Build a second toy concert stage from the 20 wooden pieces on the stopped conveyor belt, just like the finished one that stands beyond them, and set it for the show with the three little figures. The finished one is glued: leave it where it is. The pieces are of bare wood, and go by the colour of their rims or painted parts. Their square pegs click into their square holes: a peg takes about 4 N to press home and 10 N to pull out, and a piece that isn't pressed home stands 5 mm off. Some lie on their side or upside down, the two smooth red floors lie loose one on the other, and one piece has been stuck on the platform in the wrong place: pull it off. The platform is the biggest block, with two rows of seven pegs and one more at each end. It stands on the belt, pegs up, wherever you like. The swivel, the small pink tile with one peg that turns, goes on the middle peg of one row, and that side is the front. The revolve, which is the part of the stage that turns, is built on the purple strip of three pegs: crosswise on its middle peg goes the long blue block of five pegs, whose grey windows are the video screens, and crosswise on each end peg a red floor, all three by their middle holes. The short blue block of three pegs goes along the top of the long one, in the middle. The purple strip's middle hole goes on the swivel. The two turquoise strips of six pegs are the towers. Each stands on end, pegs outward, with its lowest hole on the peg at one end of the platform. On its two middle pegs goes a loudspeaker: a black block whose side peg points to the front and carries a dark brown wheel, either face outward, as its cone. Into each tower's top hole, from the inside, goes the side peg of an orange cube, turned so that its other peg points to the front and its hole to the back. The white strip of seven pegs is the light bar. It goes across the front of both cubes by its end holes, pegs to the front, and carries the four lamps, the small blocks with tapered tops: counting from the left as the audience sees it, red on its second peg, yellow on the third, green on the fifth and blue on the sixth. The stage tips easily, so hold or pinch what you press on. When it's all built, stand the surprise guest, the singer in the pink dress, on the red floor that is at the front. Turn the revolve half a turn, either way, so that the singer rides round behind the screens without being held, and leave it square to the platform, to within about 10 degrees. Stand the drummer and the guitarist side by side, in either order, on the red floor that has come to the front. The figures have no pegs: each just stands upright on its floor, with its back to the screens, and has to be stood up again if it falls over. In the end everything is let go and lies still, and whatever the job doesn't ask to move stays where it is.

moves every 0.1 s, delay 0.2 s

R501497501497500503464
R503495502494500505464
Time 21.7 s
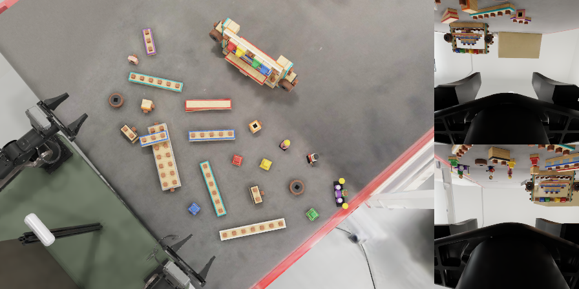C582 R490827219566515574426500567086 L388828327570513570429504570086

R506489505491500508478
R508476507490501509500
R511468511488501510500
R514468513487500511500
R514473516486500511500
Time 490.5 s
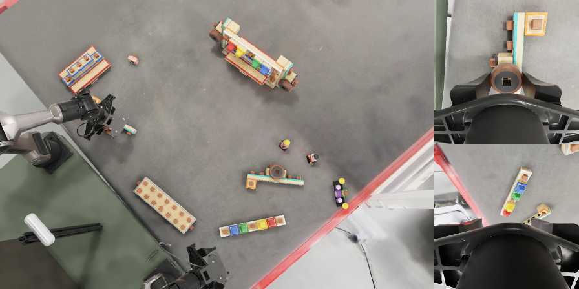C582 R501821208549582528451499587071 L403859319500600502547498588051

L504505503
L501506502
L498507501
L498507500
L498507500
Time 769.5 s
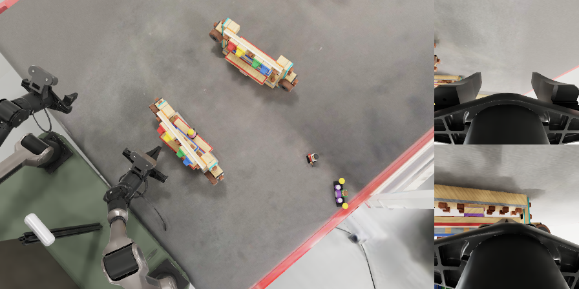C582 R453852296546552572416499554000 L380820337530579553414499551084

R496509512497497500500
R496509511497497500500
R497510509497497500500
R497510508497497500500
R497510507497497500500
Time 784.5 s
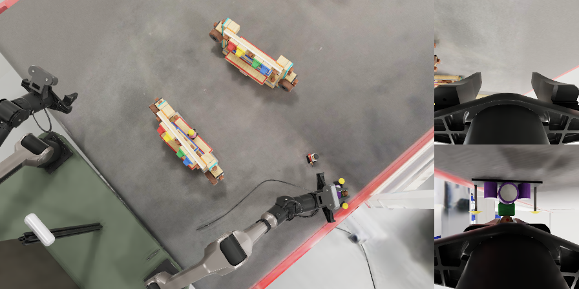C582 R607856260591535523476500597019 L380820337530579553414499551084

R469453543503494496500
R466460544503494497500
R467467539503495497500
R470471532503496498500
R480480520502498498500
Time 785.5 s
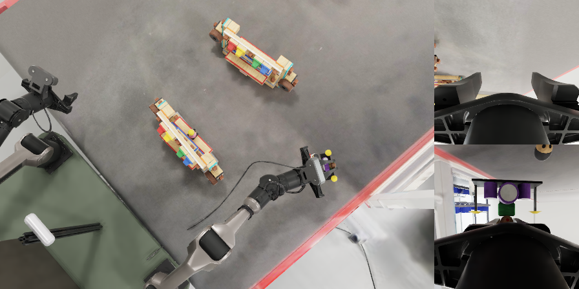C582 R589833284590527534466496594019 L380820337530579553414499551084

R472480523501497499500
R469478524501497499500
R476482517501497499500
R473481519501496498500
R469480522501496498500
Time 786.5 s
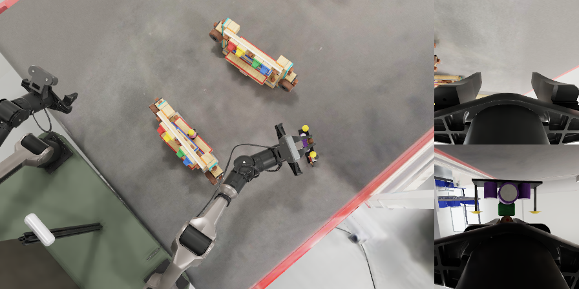C582 R569820300588522541459493591019 L380820337530579553414499551084

R472485515500497499500
R468487517500496500500
R464486519500495500500
R460483520500495499500
R470487515499495499500
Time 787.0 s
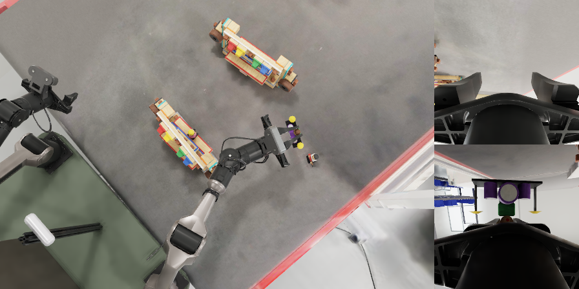C582 R558815305588521543458491590019 L380820337530579553414499551084

R467488516499495499500
R463488517499494499500
R458486518499494499500
R467490515499495499500
R465492515499494500500
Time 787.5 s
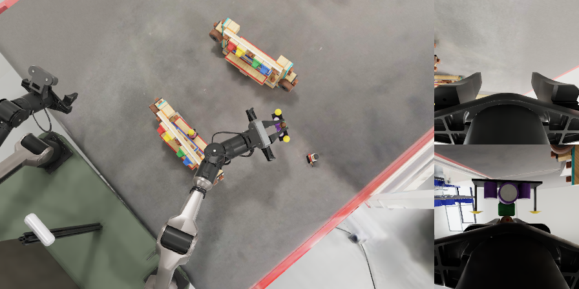C582 R546809309587520545457490590019 L380820337530579553414499551084

R461491515499494500500
R456488516499493499500
R466492513498494499500
R463493514498493499500
R459494514498493499500
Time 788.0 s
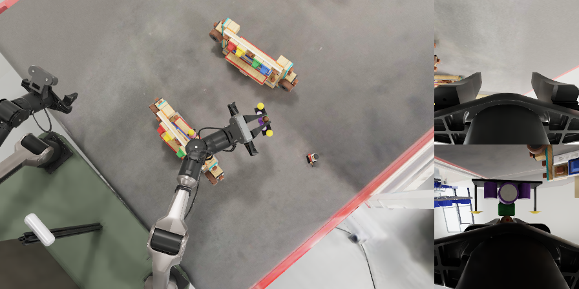C582 R532804313586521547454489588019 L380820337530579553414499551084

R454492514498493499500
R466494512498493498500
R463495512498492498500
R459494512498492498500
R453493511497492498500
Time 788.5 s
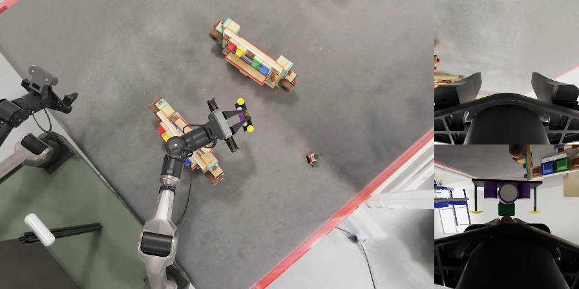C582 R519801315584521549452488587019 L380820337530579553414499551084

R464496511497492497500
R463496511497491497500
R459495510498491496500
R453494509497491496500
R464496510497492496500
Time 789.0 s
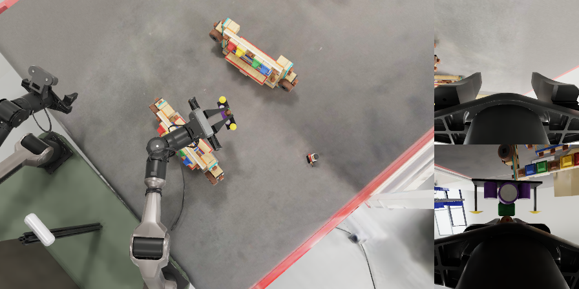C582 R506798314583522551450487586019 L380820337530579553414499551084

R462497510498491496500
R459497509498490496500
R452495507498490495500
R463497509498491495500
R461498509498490495500
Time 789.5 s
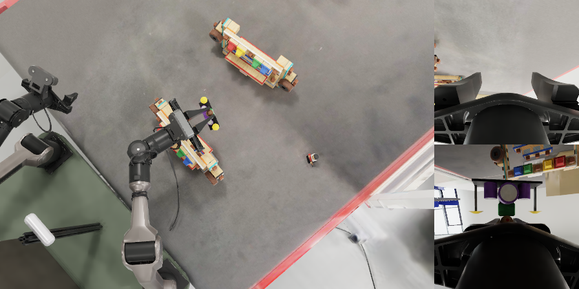C582 R491795314581521555446488583019 L380820337530579553414499551084

R458500509498488495500
R452499508498487495500
R463500509498489496500
R461501509499488496500
R457502508499487496500
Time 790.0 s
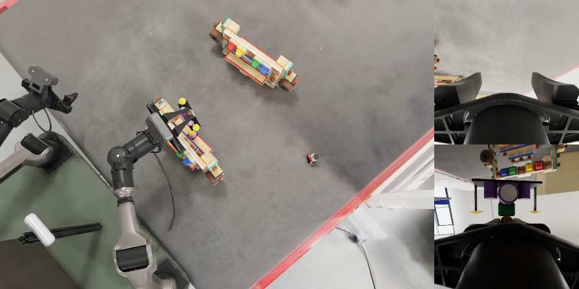C582 R476793313576520562439488579019 L380820337530579553414499551084

R450502508499486496500
R461502509499488496500
R459503508499487496500
R456505506499486496500
R449506505499485496500
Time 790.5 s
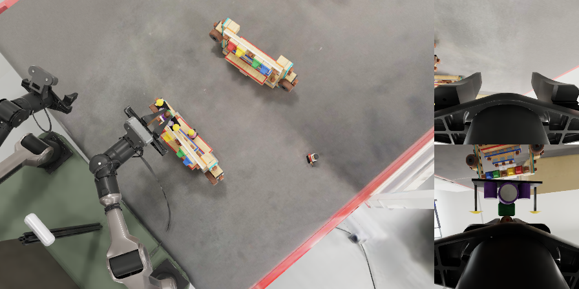C582 R463791312570520568433487573019 L380820337530579553414499551084

R460505507499487496500
R462511501498487496500
R463517493497487497500
R464518493497487497500
R477525492496490497500
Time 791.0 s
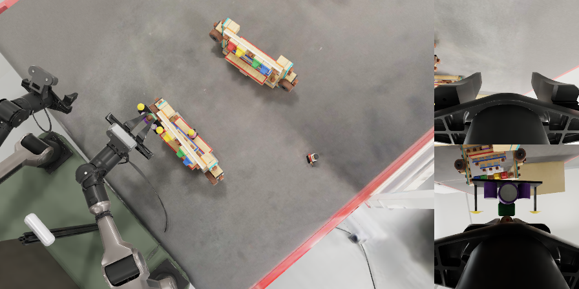C582 R451793308563522575426488566019 L380820337530579553414499551084

R490533490494493497500
R499540488493495498500
R496532495495494497500
R495534496495495498500
R496539495494495498500
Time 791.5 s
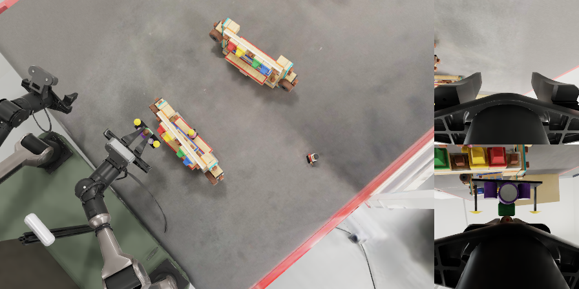C582 R450802299561527575425490565019 L380820337530579553414499551084

R497545493493495498500
R495536497495494498500
R494538499496493497500
R493542498496493496500
R494547497495492495500
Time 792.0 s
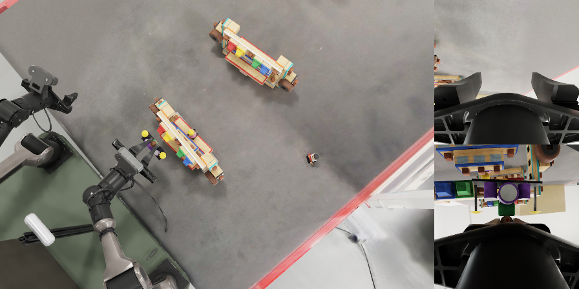C582 R454813294561531572426491567019 L380820337530579553414499551084

R493539500495493495500
R493538503494493495500
R493538504494493495500
R495540504493493495500
R495538504493493495500
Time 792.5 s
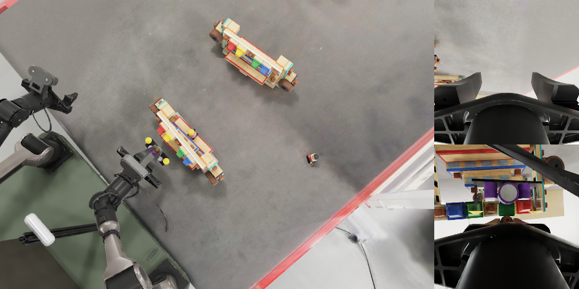C582 R455823291560532574424492565019 L380820337530579553414499551084

R496533504494494495500
R500527506495496495500
R502524508495497495500
R504522509495497495500
R504521509495497496500
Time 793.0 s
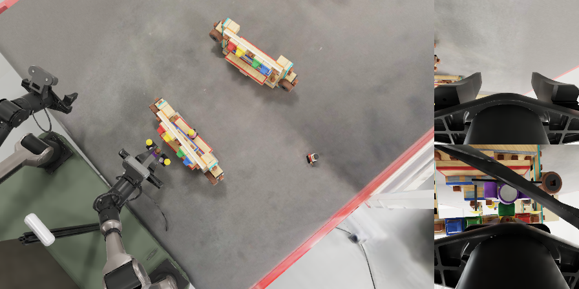C582 R455829292558533575422494562019 L380820337530579553414499551084

R503520509495497496500
R503520509495497496500
R501519508495497496500
R499517506496497497500
R497516505496497497500
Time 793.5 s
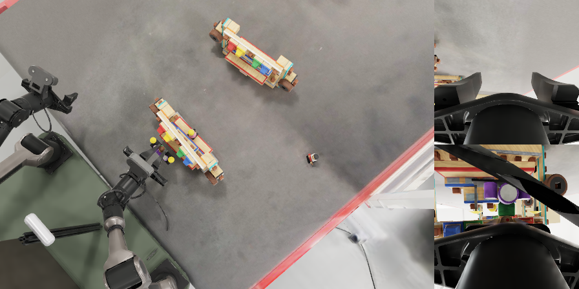C582 R457831293558533575422495562019 L380820337530579553414499551084

R497516505496497496500
R497515504496497496500
R497515504496497496500
R498513503497498497500
R499509501
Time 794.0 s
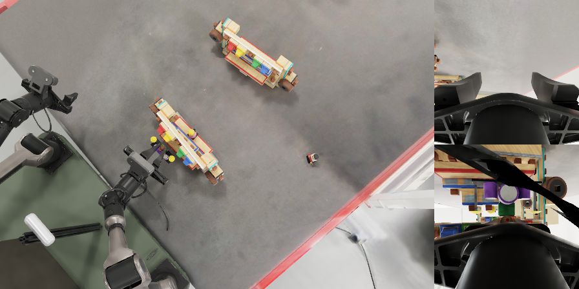C582 R457832294557533575421498561019 L380820337530579553414499551084

R501505499
R501502498
R501501499
hold
hold
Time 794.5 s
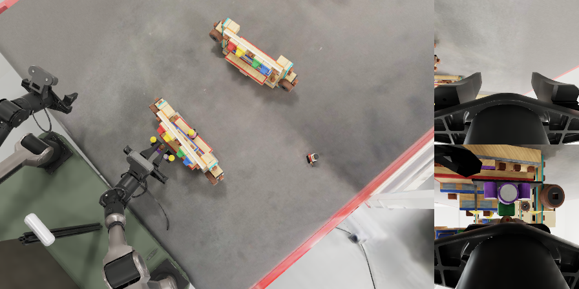C582 R457835295556534576420500560019 L380820337530579553414499551084

R503500502
R505501505
R509501510
R511501513
R511500515
R509498514
R505497511
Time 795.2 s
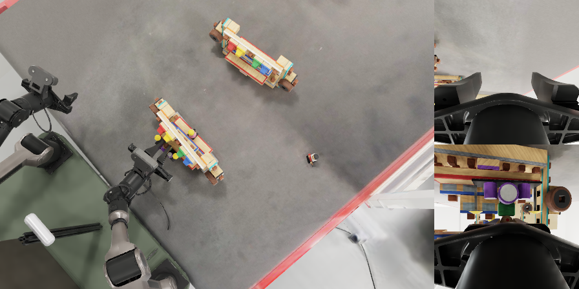C582 R461836298557534575420501560019 L380820337530579553414499551084

R504496509
R504496509
R503496507
R502496506
R501496505
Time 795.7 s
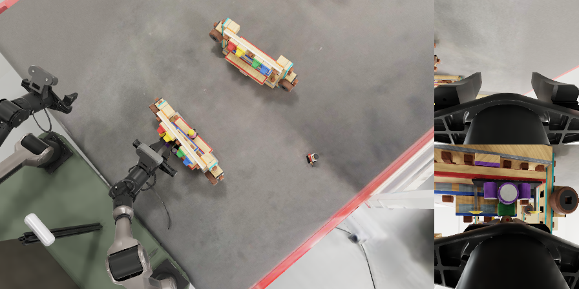C582 R463837301557535575420502560019 L380820337530579553414499551084

R500498504
R498500503
R498500502
R498500501
R498500501
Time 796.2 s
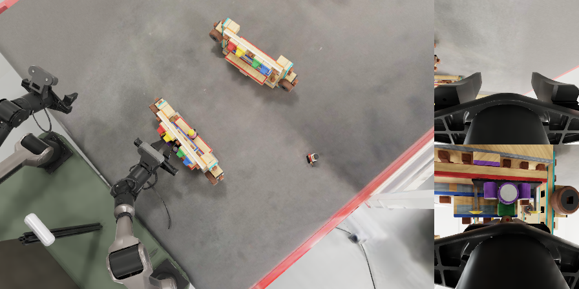C582 R464838301556534575420500560019 L380820337530579553414499551084

R498500500
R498500500
R498500500
R498500500
R498500500
